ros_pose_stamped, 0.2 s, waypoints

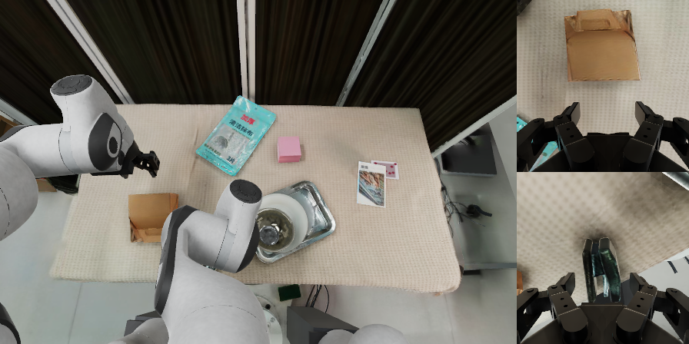R 241 114 49, -33 29 -90, -64 -77 -1, 69. L 444 333 145, -14 -1 -99, -10 99 0, 70. Camera 182 -13 877, 37 2 -93, 6 -100 1
right_pose: {position: {x: 0.2408, y: 0.1140, z: 0.0487}, orientation: {x: -0.917, y: 0.327, z: 0.212, w: 0.083}}
right_gripper: {position: 0.0694}
left_pose: {position: {x: 0.4436, y: 0.3329, z: 0.1454}, orientation: {x: 0.051, y: -0.996, z: 0.003, w: 0.071}}
left_gripper: {position: 0.0699}

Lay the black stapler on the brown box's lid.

right_pose: {position: {x: 0.2443, y: 0.1142, z: 0.0283}, orientation: {x: -0.920, y: 0.326, z: 0.204, w: 0.074}}
right_gripper: {position: 0.0696}
left_pose: {position: {x: 0.4435, y: 0.3330, z: 0.1454}, orientation: {x: 0.051, y: -0.996, z: 0.003, w: 0.071}}
left_gripper: {position: 0.0700}
